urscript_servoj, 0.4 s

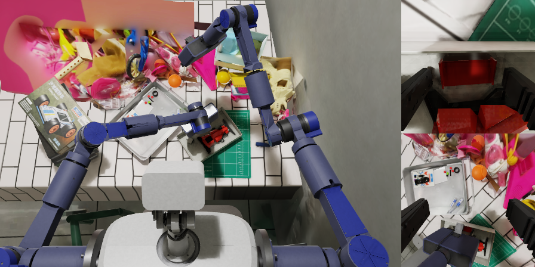R joints 7 103 78 -42 26 97 -17, 662 -14 308, 10 37 -92, 66 -72 -22, 66. L joints -23 109 32 -53 -102 57 -106, 500 -56 31, 8 -9 -99, 57 -81 12, 58. Camera 78 -44 1317, 29 0 -96, 0 -100 0
servoj([0.1212, 1.8018, 1.3649, -0.7359, 0.4454, 1.6994, -0.2893]) # right
rq_move(51) # right
servoj([-0.4098, 1.9055, 0.5566, -0.9195, -1.7888, 0.9919, -1.8442]) # left
rq_move(74) # left

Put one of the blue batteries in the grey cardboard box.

rq_move(50) # right
servoj([-0.4903, 1.8895, 0.5059, -0.9930, -1.8012, 1.0436, -1.8725]) # left
rq_move(174) # left
